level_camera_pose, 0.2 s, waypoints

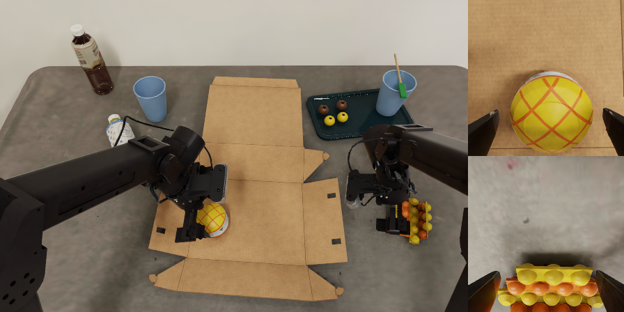R 346 694 324, 34 94 -11, 27 1 96, 81. L -66 670 312, 37 93 -3, -7 0 -100, 88. Camera 718, -1 82 57, 100 1 0
R586674331534594489527501596081 L484667328537593497493500400088

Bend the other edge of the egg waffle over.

R587676332533594490528500596054 L483666328537593497493500400089
